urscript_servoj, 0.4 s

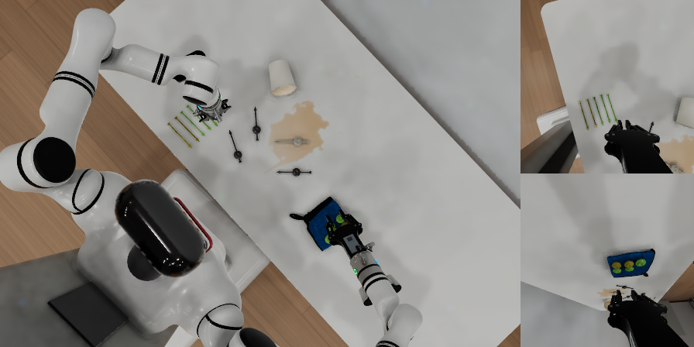R joints 15 70 37 61 152 -50 -118, 306 -235 85, 28 70 -66, -93 38 1, 29. L joints -51 -87 146 88 -64 -73 -134, 287 180 58, 1 0 -100, 94 -35 1, 13. Camera 197 -74 1321, 5 5 -100, 69 -72 0
servoj([0.2678, 1.2131, 0.6522, 1.0590, 2.6524, -0.8755, -2.0618]) # right
rq_move(136) # right
servoj([-0.8978, -1.5157, 2.5433, 1.5443, -1.1140, -1.2717, -2.3353]) # left
rq_move(202) # left

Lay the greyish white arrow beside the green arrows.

servoj([0.4071, 1.1628, 0.5491, 1.1814, 2.5533, -0.8271, -1.9624]) # right
rq_move(142) # right
servoj([-1.1769, -1.7222, 2.6064, 1.2776, -1.2005, -1.1829, -1.5732]) # left
rq_move(200) # left
